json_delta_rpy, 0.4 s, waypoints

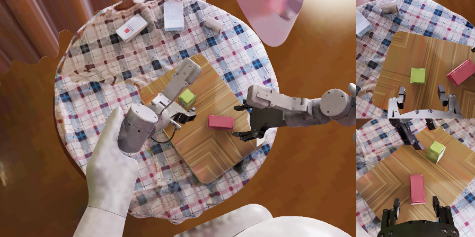R 369 -190 108, 36 65 -67, 87 -49 0, 59. L 461 -71 122, 29 -51 -81, -87 -50 0, 59. Camera 129 75 1264, 25 -11 -96, -39 -92 0

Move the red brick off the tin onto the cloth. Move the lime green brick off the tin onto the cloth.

{"right": {"position": {"x": 21.9, "y": 30.9, "z": -35.8}, "rotation": {"roll": -0.2, "pitch": 0.1, "yaw": 1.1}, "grip": 0.82}, "left": {"position": {"x": 17.4, "y": -23.8, "z": -42.9}, "rotation": {"roll": -0.1, "pitch": -0.1, "yaw": -7.3}, "grip": 0.82}}
